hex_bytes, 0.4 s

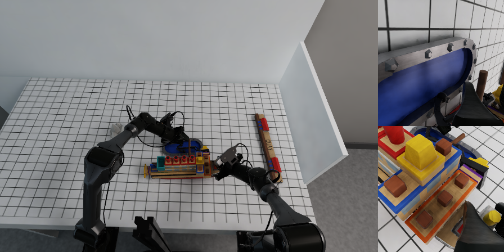R 133 876 391, -52 64 56, 73 0 68, 25. L -7 913 516, 76 65 2, 65 -76 2, 32. Camera 988, 1 84 54, 100 -2 0

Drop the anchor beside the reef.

800800800800800800C4E7FB803811800800800ADC
